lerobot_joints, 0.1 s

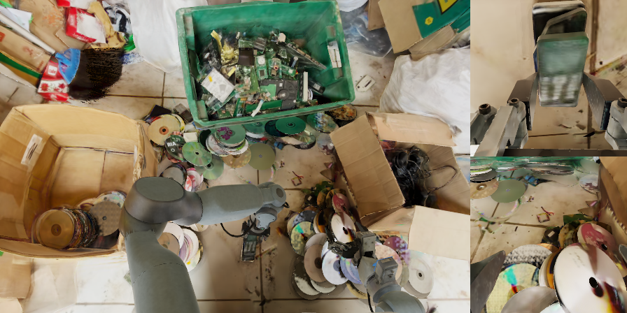R joints -114 71 29 122 12 -15 4, 298 -223 211, 79 10 -60, 14 -99 2, 101. L joints 5 -72 82 -77 -150 30 -58, 273 39 49, -28 4 -96, -17 -98 0, 40. Camera 148 196 1158, 37 -9 -92, -4 -100 9
{"right_j1.pos": -114.0, "right_j2.pos": 70.8, "right_j3.pos": 28.5, "right_j4.pos": 122.3, "right_j5.pos": 11.7, "right_j6.pos": -14.9, "right_j7.pos": 3.8, "right_grip.pos": 100, "left_j1.pos": 5.4, "left_j2.pos": -71.9, "left_j3.pos": 81.7, "left_j4.pos": -76.7, "left_j5.pos": -150.3, "left_j6.pos": 29.6, "left_j7.pos": -58.1, "left_grip.pos": 40}

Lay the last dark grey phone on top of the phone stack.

{"right_j1.pos": -114.0, "right_j2.pos": 70.8, "right_j3.pos": 28.5, "right_j4.pos": 122.3, "right_j5.pos": 11.7, "right_j6.pos": -14.9, "right_j7.pos": 3.8, "right_grip.pos": 100, "left_j1.pos": 5.5, "left_j2.pos": -71.7, "left_j3.pos": 81.7, "left_j4.pos": -76.7, "left_j5.pos": -150.3, "left_j6.pos": 29.7, "left_j7.pos": -58.0, "left_grip.pos": 0}
